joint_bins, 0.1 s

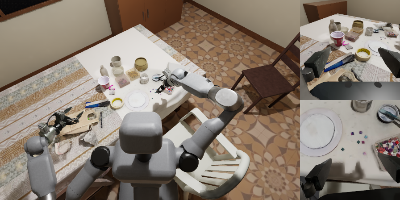R joints -105 -55 70 94 112 -40 -14, 565 -89 141, 30 36 -88, 77 -64 0, 88. L joints 135 -52 -122 -120 -74 26 50, 301 452 265, 89 -38 -27, -38 -92 4, 88. Camera -186 -44 1168, 53 3 -85, 3 -100 -1

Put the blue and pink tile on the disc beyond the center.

127 127 128 127 128 128 128 246 128 128 128 128 128 128 128 255
